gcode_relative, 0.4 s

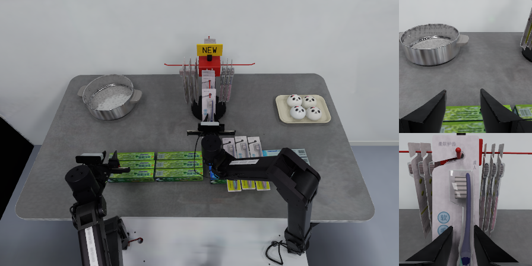R 405 -13 201, 100 0 -3, 0 -100 0, 20. L 236 329 208, 94 0 -35, 1 -100 0, 33. Camera -153 3 918, 56 3 -83, 2 -100 -2

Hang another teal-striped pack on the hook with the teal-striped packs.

T1 G91 G1 X36.9 Y0.6 Z-1.7 A0.0 B-2.5 C0.1 S0.0
T2 G91 G1 X0.0 Y0.0 Z0.0 A0.0 B0.0 C0.0 S33.9
